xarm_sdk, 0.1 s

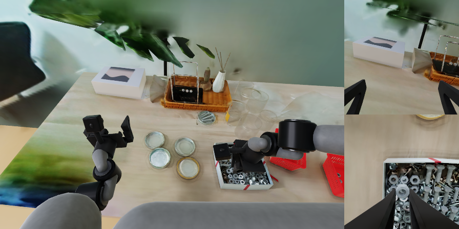R 326 -153 92, 0 19 -98, 100 2 1, 16. L 449 250 186, 100 0 0, 0 -99 15, 89. Base. Camera 66 60 614, 69 -1 -72, 0 -100 1
right.set_servo_cartesian([325.8, -152.8, 92.1, 179.6, -11.0, 91.2])
right.set_gripper_position(156)
left.set_servo_cartesian([448.6, 250.3, 186.1, 90.5, -81.4, 89.4])
left.set_gripper_position(841)
base.move(0.0, 0.0, 0.0)

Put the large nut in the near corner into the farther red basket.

right.set_servo_cartesian([322.3, -201.1, 101.8, 179.6, -9.8, 89.8])
right.set_gripper_position(24)
left.set_servo_cartesian([448.9, 250.4, 185.8, 90.3, -81.3, 89.6])
left.set_gripper_position(840)
